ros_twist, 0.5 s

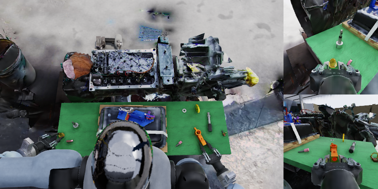R 211 -388 493, 86 44 -25, 46 -89 1, 33. L 199 421 506, 58 -39 -72, -55 -84 1, 33. Camera -28 -38 1726, 38 1 -92, 6 -100 1

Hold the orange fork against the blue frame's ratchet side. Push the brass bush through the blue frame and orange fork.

right_twist: {linear: {x: 0.000, y: 0.001, z: -0.001}, angular: {x: 0.00, y: 0.00, z: 0.00}}
right_gripper: {position: 0.000}
left_twist: {linear: {x: -0.001, y: -0.002, z: -0.002}, angular: {x: -0.01, y: 0.01, z: 0.00}}
left_gripper: {position: 0.000}
